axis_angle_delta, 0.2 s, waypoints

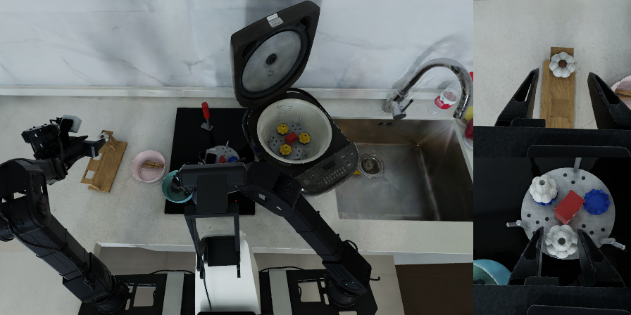R 338 30 259, 68 -13 -72, -20 -98 -2, 38. L 422 416 353, 72 -12 -68, -18 -98 -1, 56. Camera 20 -43 1116, 39 0 -92, -3 -100 -1

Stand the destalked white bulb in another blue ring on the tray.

right position: 0.0 -0.3 -1.7; rotation: -0.30 0.94 0.18 0.7; gripper: 0.0
left position: 1.3 -0.7 -2.6; rotation: -0.43 0.77 0.47 1.1; gripper: 5.0
